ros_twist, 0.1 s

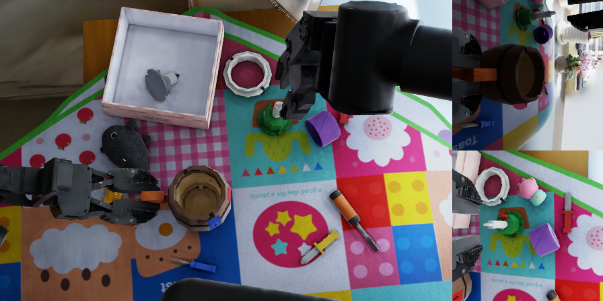R 458 -109 146, 0 18 -98, -100 1 0, 28. L 317 126 83, -8 -88 -47, -100 8 4, 16. Camera 144 16 1115, 23 -2 -97, -9 -100 0

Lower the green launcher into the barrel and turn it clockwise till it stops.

right_twist: {linear: {x: 0.000, y: 0.000, z: 0.000}, angular: {x: 0.00, y: 0.00, z: 0.00}}
right_gripper: {position: 0.027}
left_twist: {linear: {x: 0.001, y: 0.011, z: -0.036}, angular: {x: 0.00, y: 0.00, z: 0.00}}
left_gripper: {position: 0.000}
